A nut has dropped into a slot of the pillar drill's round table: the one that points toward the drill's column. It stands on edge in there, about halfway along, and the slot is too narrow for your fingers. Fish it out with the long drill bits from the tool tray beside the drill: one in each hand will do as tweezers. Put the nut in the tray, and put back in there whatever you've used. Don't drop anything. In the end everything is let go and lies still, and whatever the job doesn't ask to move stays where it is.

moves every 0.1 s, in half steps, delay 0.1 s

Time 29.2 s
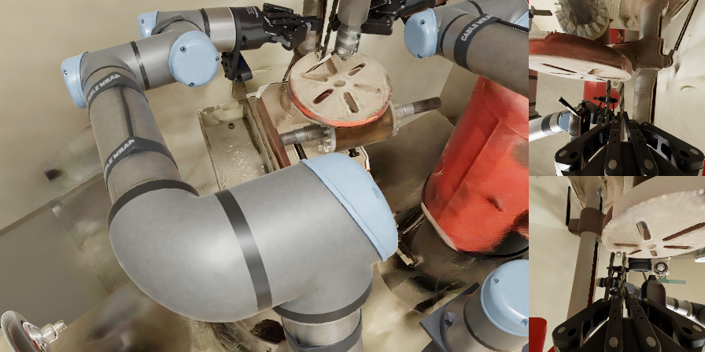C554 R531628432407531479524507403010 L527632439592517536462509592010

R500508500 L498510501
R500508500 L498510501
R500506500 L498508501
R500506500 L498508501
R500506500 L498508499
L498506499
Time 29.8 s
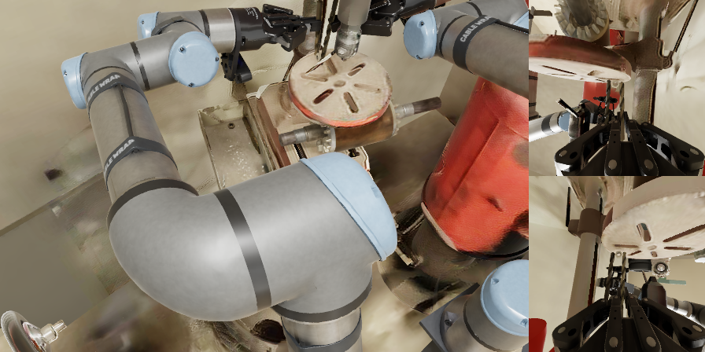C554 R531629432407531479524507403010 L527633439592517536462509592010

L498504499
hold
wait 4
R500498500494500500490 L500498500504500501490
R500498500490500499490 L500498500509500505490
R500496500485500496490 L500494500513500506490
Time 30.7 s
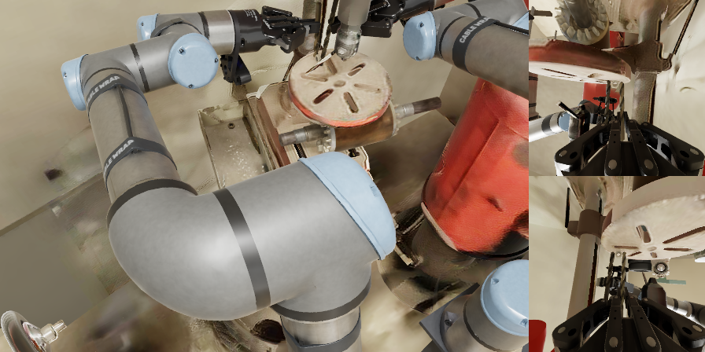C554 R531630432407531479524506403010 L526634439592517536462509592010

R500492500483500495490 L500492500517500507490
R508482502486500496490 L492474498513500506490
R517470505490500497490 L485458496510500503490
R538466506 L460450487506500502490
R556466509 L437444481
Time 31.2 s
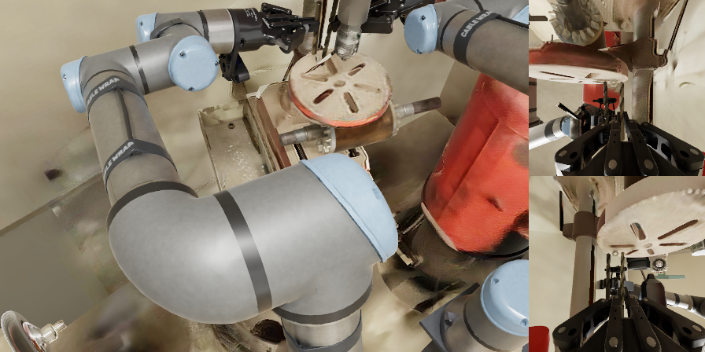C554 R532629432408531476525499403009 L525632439591517537462502593010

R583470508 L398456472493494504490
R608474508 L367468464483486508490
R628476485504498499490 L343494461463474515490
R645474461507496498490 L329518460446462523490
R636480411523484492490 L339554467433452527490
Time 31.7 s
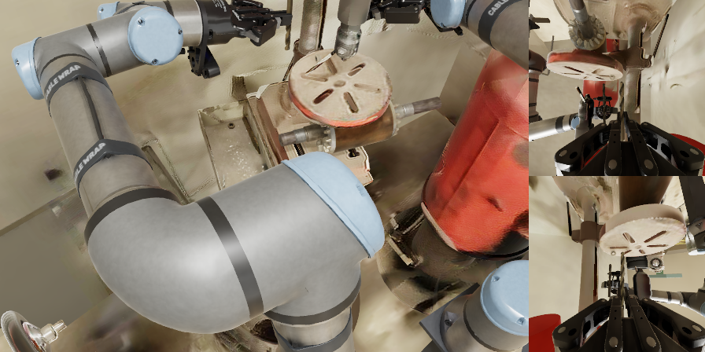C554 R545625433408531476525498403009 L510627435589523540458507590010

R622488370540474484490 L355584471423446531490
R597496342554464477490 L375612479419442532490
R576504326565458474490 L393630483418440534490
R547516335572454472490 L406644487418440534490
R525526347575450469491 L416654490418440534490
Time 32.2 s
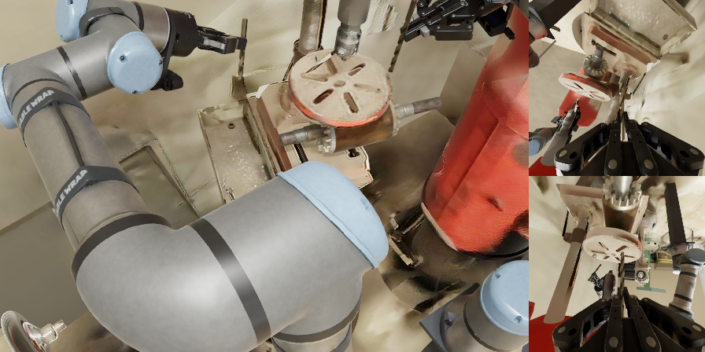C554 R562623415415544472538515409009 L489641431571553546434530568010

R503534368577450469490 L427660493418440534490
R488538385577450467490 L435666495416440533490
R475542400577450467490 L445670497416440535490
R466544410577450467490 L454672502416440535490
R459544421577450467490 L473674509418442536490
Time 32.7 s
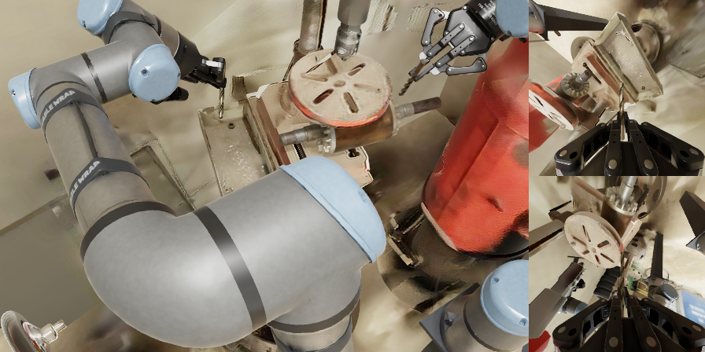C554 R562628395432569474564538433009 L478666429547582533412539528010

R454546425579450470490 L489678518418442536490
R450546431579450470490 L517680529420444534490
R447546434579450470491 L538680537423446533490
R445544435579450470491 L548666538434454528490
R443544437579450470491 L549652532446462525490
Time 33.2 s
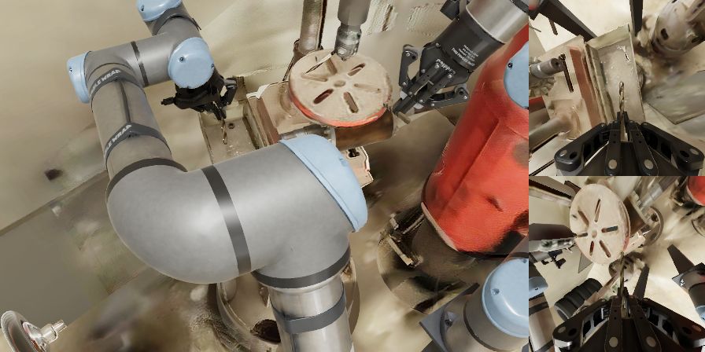C554 R555636383451587490585545471009 L478693432525597504404525486010

R443542437578450471491 L542634520462474517490
R442542439578450471491 L535622509476484512490
R445538444571454474491 L526598503486490507490
R450534449566458477491 L519576499493494504490
R458526457555466482491 L514560495
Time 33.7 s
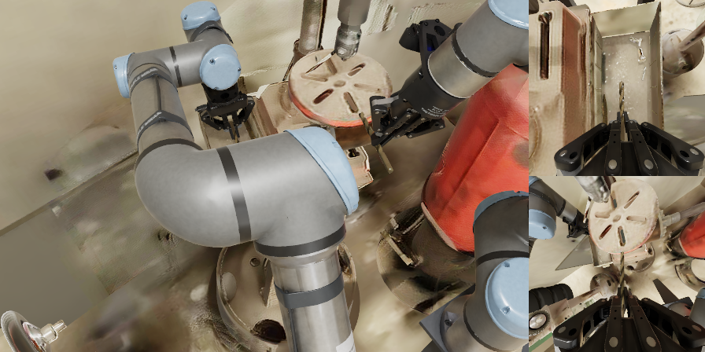C554 R547643373466593515594533511009 L483712435517598488406513470010

R466520466543472485491 L512548495
R475514477529482491491 L507534496
R485508486518488495491 L504522499
R491504494509494496491 L504512499
R497502497504496499491 L502506501
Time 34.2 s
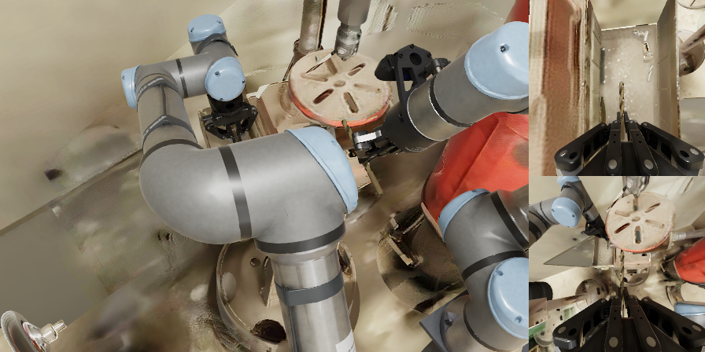C554 R542646368469590530593522529009 L485719434517598487406512469010

L502504501
hold
hold
hold
hold
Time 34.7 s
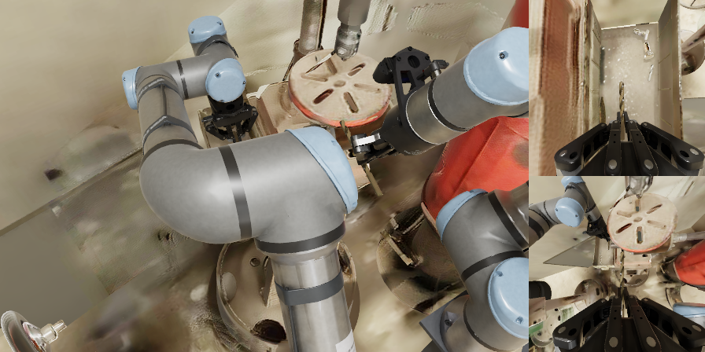C554 R542646368469590531593521531009 L485719434517598487406512468010

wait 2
L500498500500500500514
L500498500500500500512
L500498500500500500512
L500498500500500500512
L498482501
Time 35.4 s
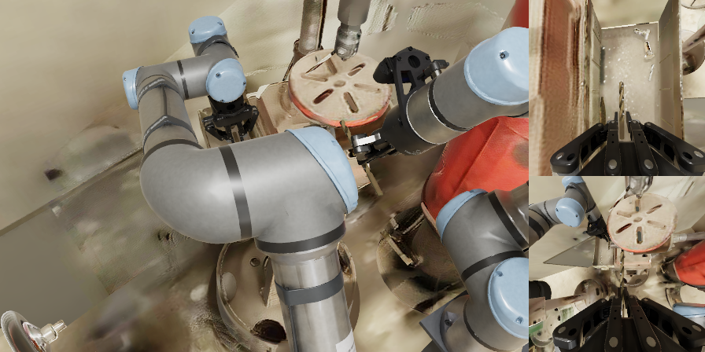C554 R542646368469590531593521531009 L485720434517598487406512468021

L495464505
R489510501 L488434507502504499500
R481518501 L483408508504506499500
R458542503501500498491 L473386501509516496500
R437564504 L467372491516524496500
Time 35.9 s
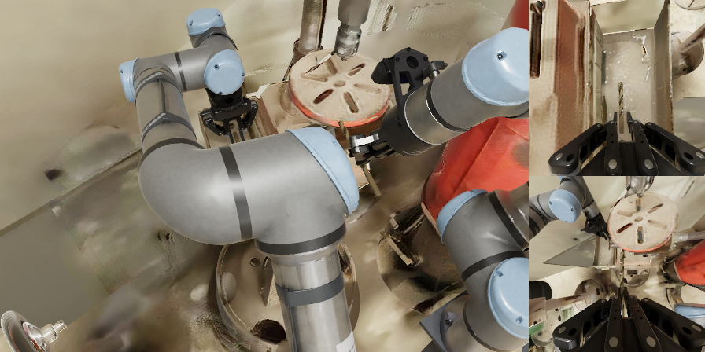C554 R541647368469590531593521531009 L484714435517598487405512470022

R409592506501500496491 L459352476525540490500
R386614506 L454336463534554489500
R371632511504500495491 L462328458541566486500
R360644514 L470324457545574485500
R357648530504500493491 L491326464548578484500
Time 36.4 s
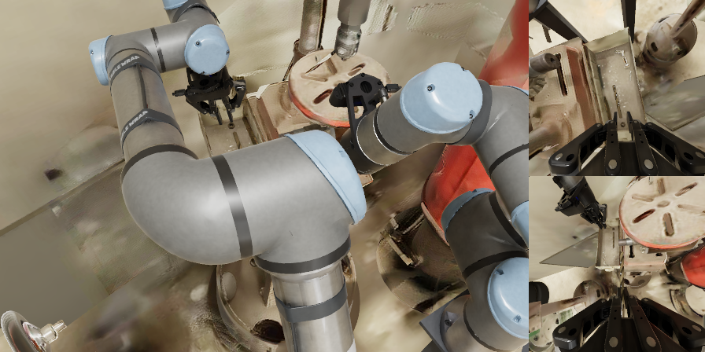C554 R526660369470590532593520531009 L478692431519598496402519493022

R356648544503500490491 L508330471550580483500
R363642571503500488491 L528334481550582483505
R369634595504500485491 L541338486550582483505
R381620625505500481491 L553342494550582483507
R392606647508502479491 L563344498552582483507
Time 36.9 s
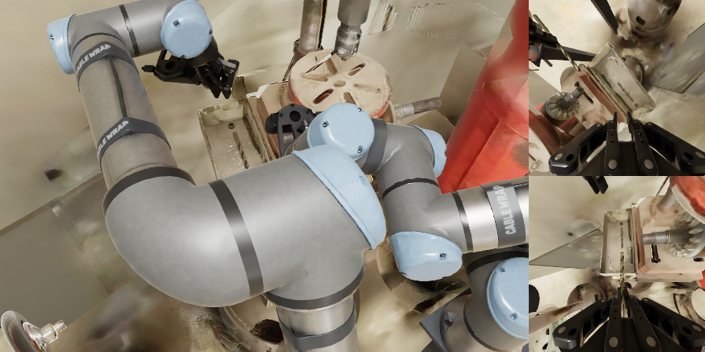C554 R505681376475591533594514531009 L480667427530595510411524539025

R406598657508502479491 L570346502552582483505
R417592662508502479491 L578350504552582483505
R434592646507500483491 L593360509552582483505
R448594629504500486491 L607370510552582483505
R467602597502498494491 L630412517545572485500
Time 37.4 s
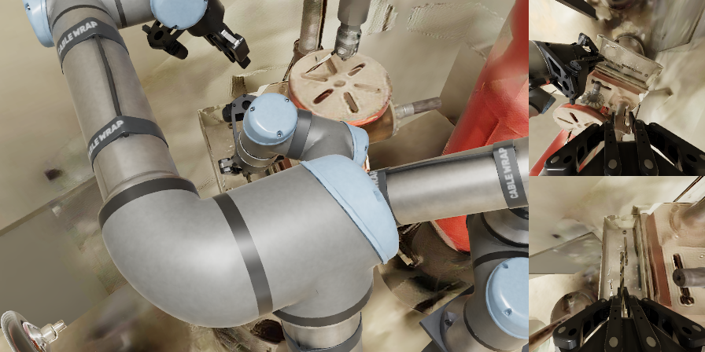C554 R491696398485592537595503531009 L491645428545588518438515577032

R482608574500498500491 L649448522539562486500
R492602552 L651486524530546489500
R498594537498500506491 L644512527521532493500
R501578527 L622528525514520495500
R499564520 L599534523507512498500
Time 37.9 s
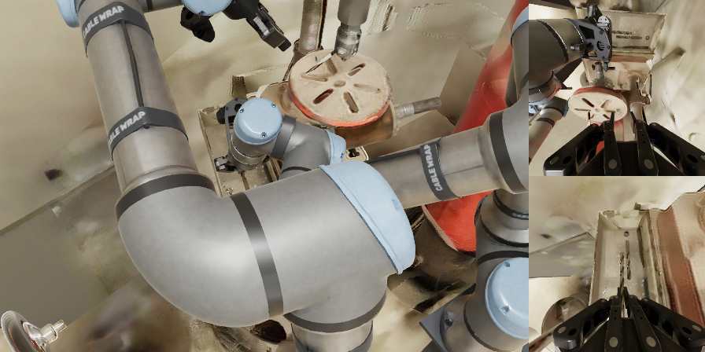C554 R488711410486592537595502531009 L512638431556581519465502594034

R498550516 L568526516504506499500
R496542514 L542518512
R497528510 L525510507
R498518506 L514506504
R499510504 L508504502
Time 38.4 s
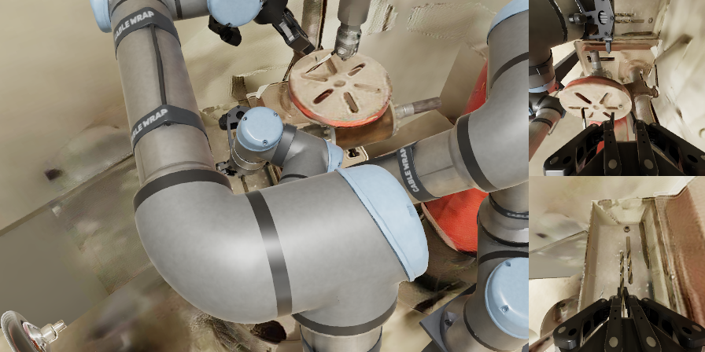C554 R487718412484592536595504531009 L522641433557580519468500595034

R499506502
hold
hold
hold
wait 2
R500500500500500500514 L502508501502500492500
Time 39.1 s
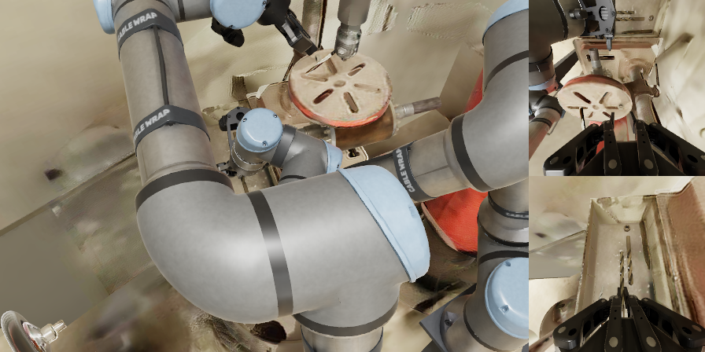C554 R487720413484592536595504531009 L523642433557580519468500595034

R500500500500500500512 L510518503505500483500
R500500500500500500512 L515528506507500473500
R501498498500500500512 L523534508511500468500
R504484493500500500509 L525534509511500468500
R505468489 L525532509510500470500
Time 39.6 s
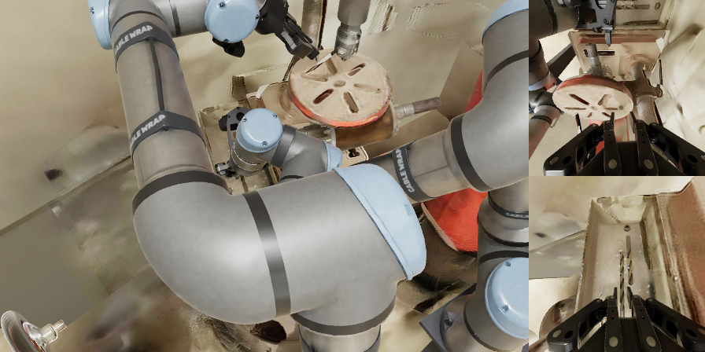C554 R487720413485592536595504531021 L524645434564574521469501595034

R505448483501500498500 L523528506508500477500
R504434478 L521524506507500483500
R502410471502500494500 L519522505505500491500
R499390465502500492500 L519520507
R509384442501500496500 L513514506
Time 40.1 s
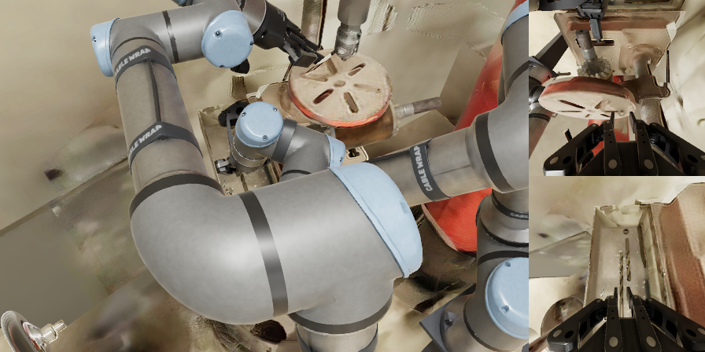C554 R488712410486592537595502531021 L528649435572565524469501595034

R521384421500500500500 L512510503
R540390391498500508500 L508506502500500500467
R555398366496500514500 L504504501500500500467
R573408346495500519500 L504502501500500500467
R584414336494500521500
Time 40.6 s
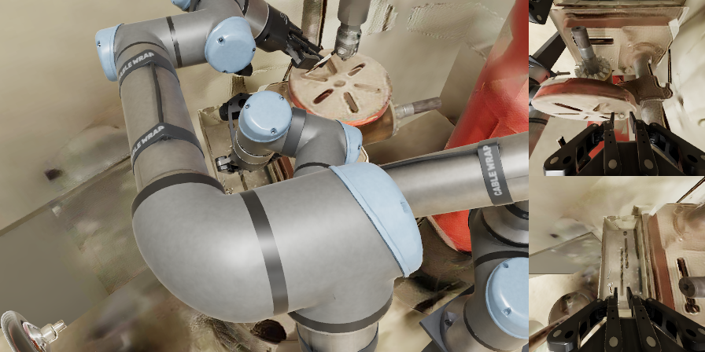C554 R492695397485592536595504531021 L529651436573564524469500595026

R603416341494500523500 L498494499500500500483
R619416352492500521500 L493488496500500500483
R641414385493500519500 L489480495500500500483
R660414413494500515500 L483472493
R666418446497500512500 L479466494
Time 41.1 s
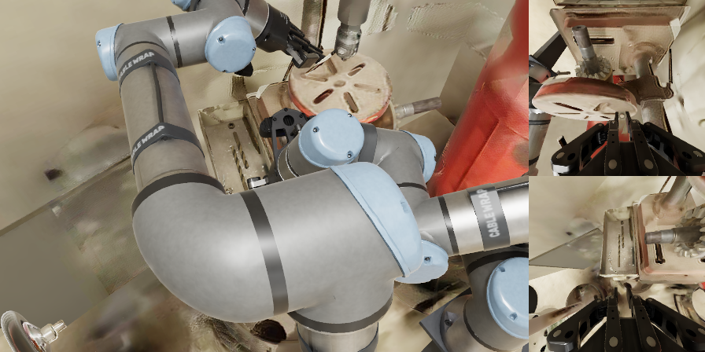C554 R507682374475591533594515531021 L529650435573564524469501595018

R666424468497500510500 L479462494
R645438483498500506500 L483470495
R624448492 L486476496
R586466496 L490484497
R554480498 L494488498
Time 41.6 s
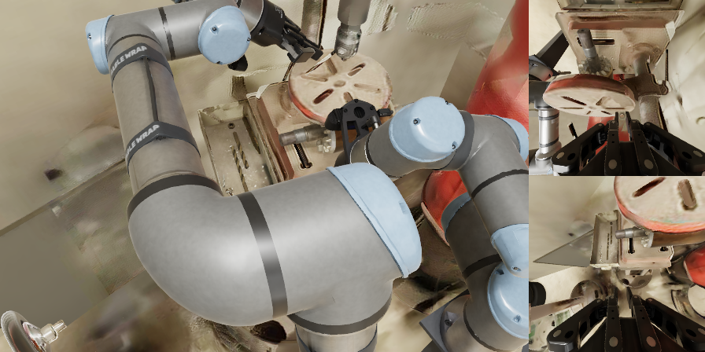C554 R530670369470590532593520531021 L527647435573564524469501595018

R531490500 L494492500
R516494500 L496492501
R506498500 L496494501
L498496499
R496502501
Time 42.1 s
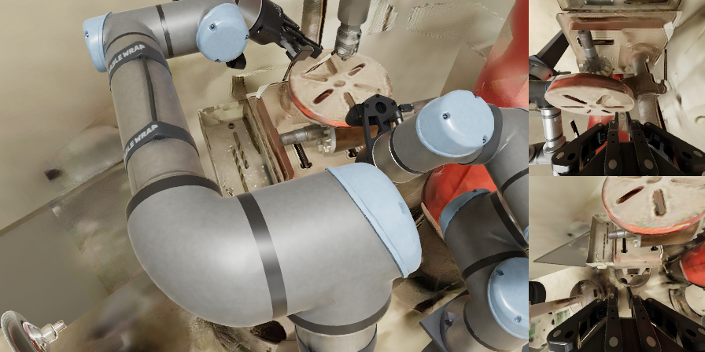C554 R536668369470590531593520531021 L526646435573564524469500595018

R494502500
R494502500
R496502501
hold
hold
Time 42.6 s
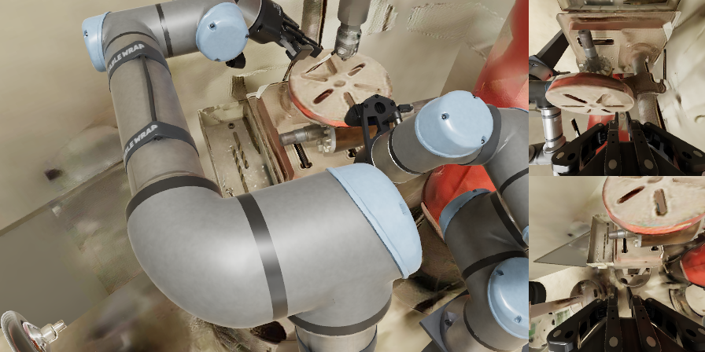C554 R535668369470590532593520530021 L526645435573564524469500595018

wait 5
L481492495499500504490
L461482491498500506490
L422466481496500514490
L389450474495500517490
L353464468490500528490
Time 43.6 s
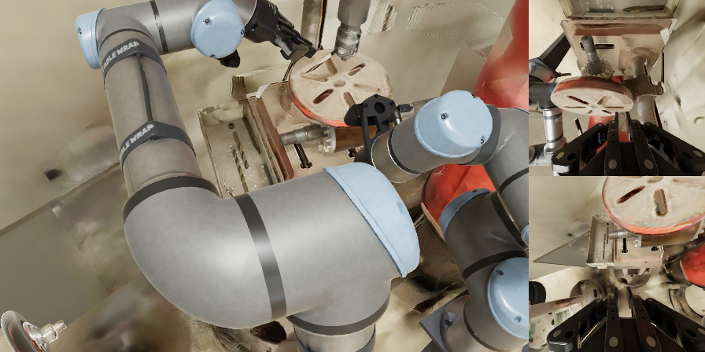C554 R535669369470590532593520531021 L522644433571566523468500595018

L328484468488500538490
L324534475485500548490
L326582486481500553490
L339622496481500555490
L352650503480500557490
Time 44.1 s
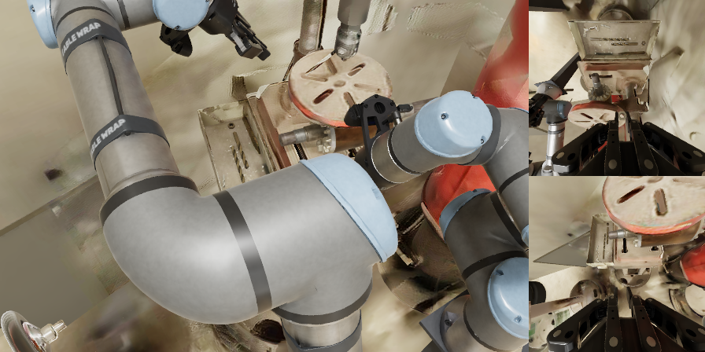C554 R535669369470590531593520531021 L498645430556581518468500595018

L366668511483500555490
L378682515483500555490
L398692516483500554490
L414700518482500551490
L438704521484500545490
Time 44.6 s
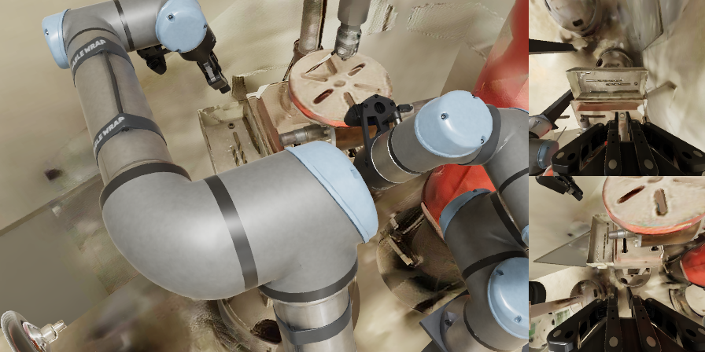C554 R535669369470590531593520531021 L479670431530595510468500595018

L461706523485500539490
L478692519489500532490
L491678516491500526490
L499656512495500519490
L504638509497500512490
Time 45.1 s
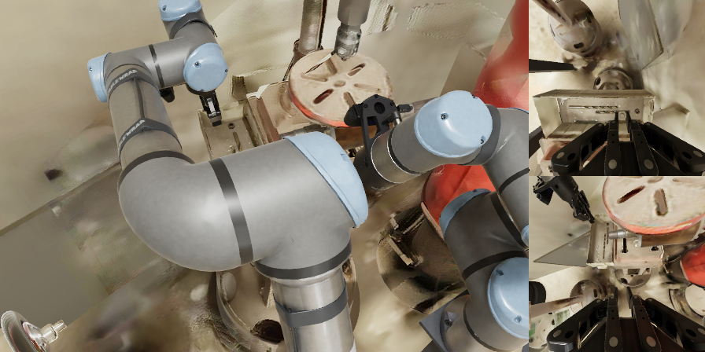C554 R535669369470590532593520531021 L473700434511599503468500595018

L505610505498500506490
L505586504
L504566501
L504552501
L502536501
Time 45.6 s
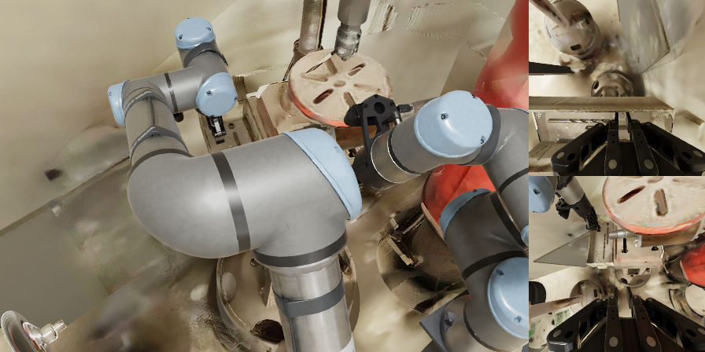C554 R535669369470590532593520531021 L473715435507600502468500595018

L502524501
L502514501
L500508500
L500504500
hold
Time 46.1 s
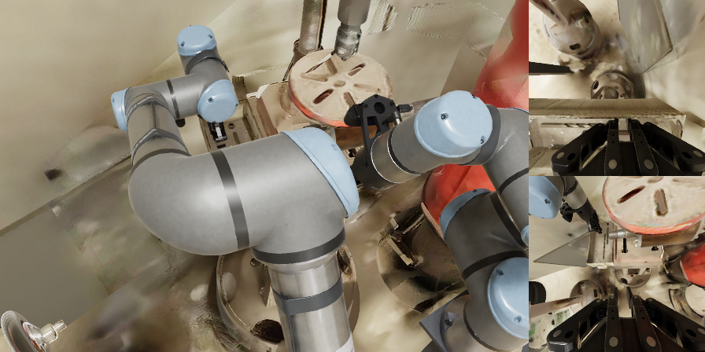C554 R535669369470590532593520531021 L473719435507600502468500595018

hold
hold
L500498500500500500514
L500498500500500500511
L500496500500500500511
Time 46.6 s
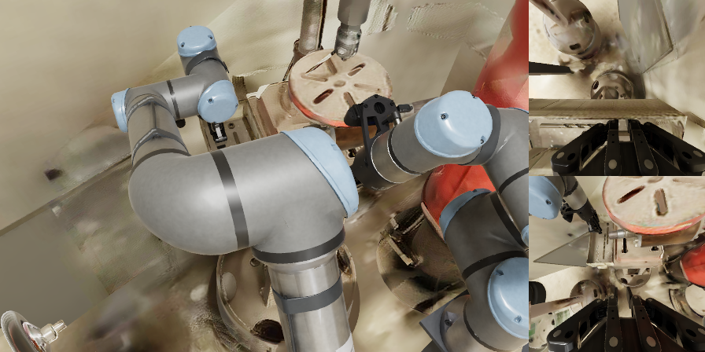C554 R535669369470590532593520531021 L473719435507600502468500595018

L500496500500500500511
L498480499
L498462499
L496434499
L494414500
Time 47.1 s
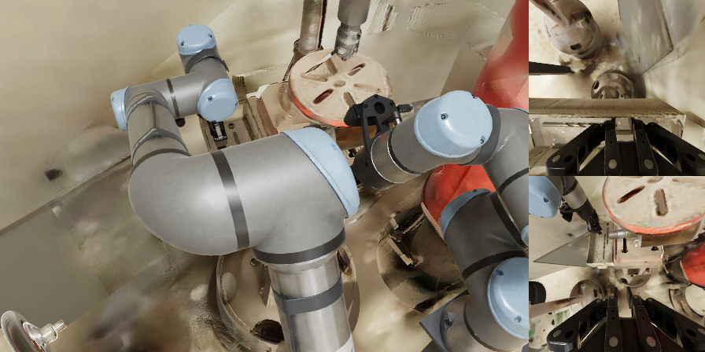C554 R535669369470590532593520531021 L473718435507600502468501595029

L496398499
L501390498
L515378498
L530368498
L538376498
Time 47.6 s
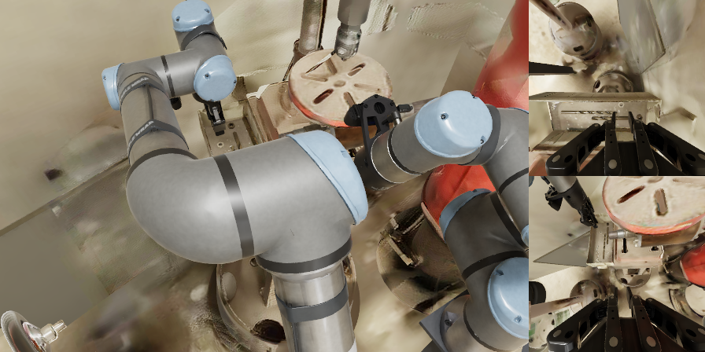C554 R535669369470590532593520531021 L474703435507600502468500595029

L544386497
L534418499
L523446500
L513468499
L506484500
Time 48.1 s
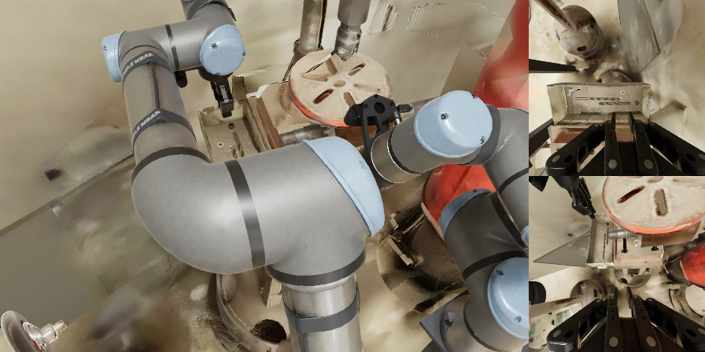C554 R535669369470590532593520531021 L479689434507600502468500595029

L502490501
L502494501
L500496500
hold
hold
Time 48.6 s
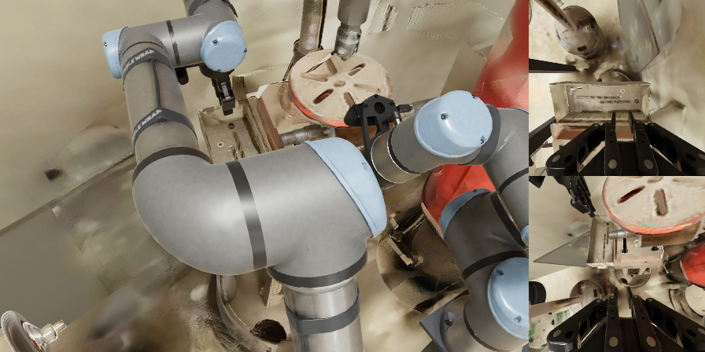C554 R535669369470590532593520531021 L479687434507600502468500595029

hold
hold
hold
hold
hold
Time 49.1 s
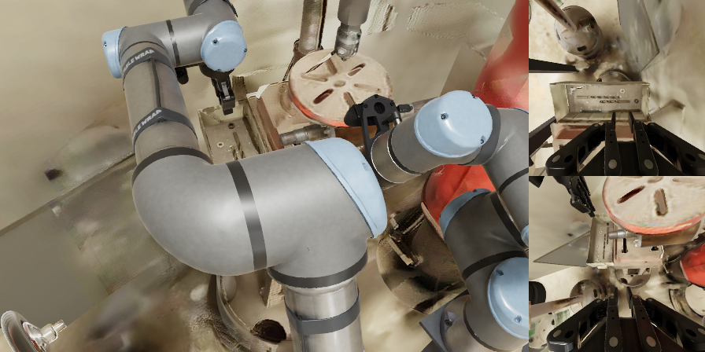C554 R535669369470590532593520531021 L479687434507600502468500595029

hold
hold
hold
hold
hold
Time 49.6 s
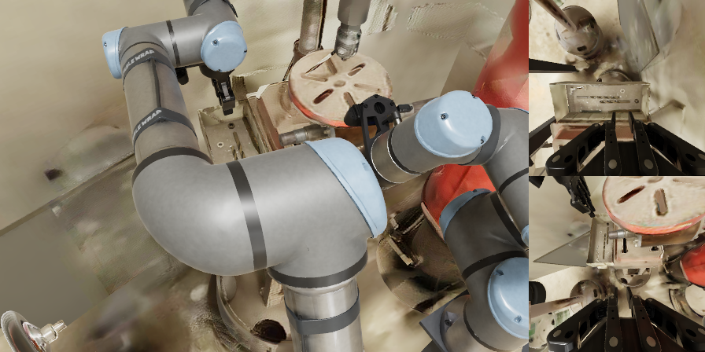C554 R535669369470590532593520531021 L479687434507600502468500595029

hold
hold
hold
hold
hold
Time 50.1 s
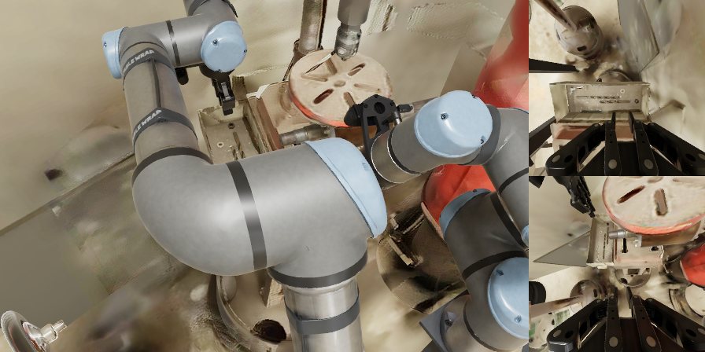C554 R535669369470590532593520531021 L479687434507600502468500595029

done
